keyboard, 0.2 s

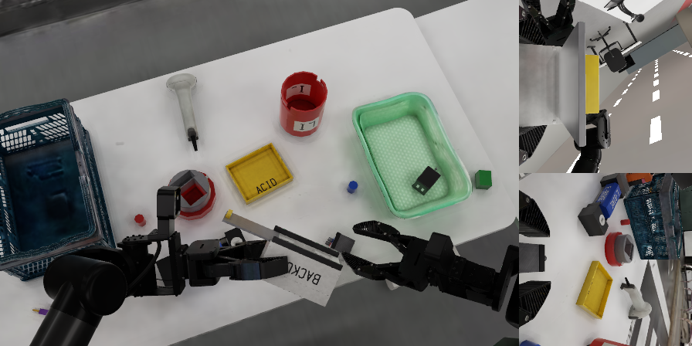R 184 1081 270, -83 39 40, 44 1 90, 48. L 41 899 202, 99 -10 5, -6 -86 -50, 72. Camera 1166, 0 93 36, 100 0 0

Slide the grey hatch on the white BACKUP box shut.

R> a1 f1 L> x41
